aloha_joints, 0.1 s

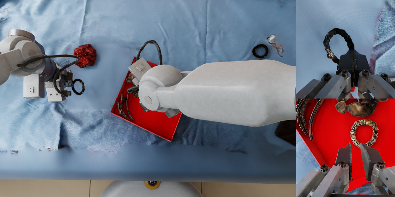R joints 36 78 -104 93 139 -31 29, 431 -2 94, 9 7 -99, 63 -78 0, 16. L joints -35 -53 114 -78 31 -39 19, 492 284 51, 0 -9 -100, -5 100 -9, 3. Camera 293 -7 856, 19 2 -98, 1 -100 -2
[-0.606, -0.927, 1.982, -1.354, 0.542, -0.672, 0.340, 0.03, 0.632, 1.364, -1.821, 1.616, 2.430, -0.540, 0.514, 0.16]

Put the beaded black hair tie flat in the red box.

[-0.609, -0.935, 1.980, -1.370, 0.513, -0.655, 0.364, 0.00, 0.636, 1.351, -1.828, 1.615, 2.415, -0.546, 0.497, 0.17]
